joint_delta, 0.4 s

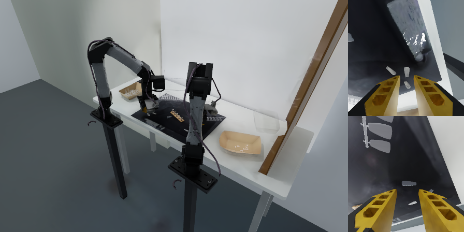R joints 31 108 71 -53 0 65, 283 -133 33, -1 1 -100, -55 -83 0, 41. L joints -42 90 50 -51 0 73, 184 149 34, 0 2 -100, -90 43 1, 25. Camera -539 -682 777, 61 54 -58, 66 -75 -1

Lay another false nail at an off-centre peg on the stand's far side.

R497516501502503501501 L500500498500500501499
